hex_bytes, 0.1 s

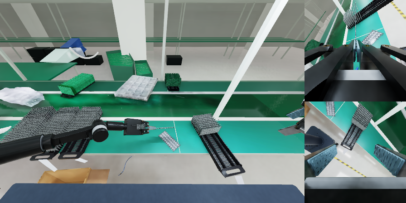R 497 311 244, 0 95 30, 76 -20 62, 84. L 6 593 435, 77 53 34, 3 51 -86, 2. Base. Camera 750, 0 63 77, 100 0 0

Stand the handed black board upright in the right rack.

80080080080080080000080E7D77BE7B67A27F8FFF800800800
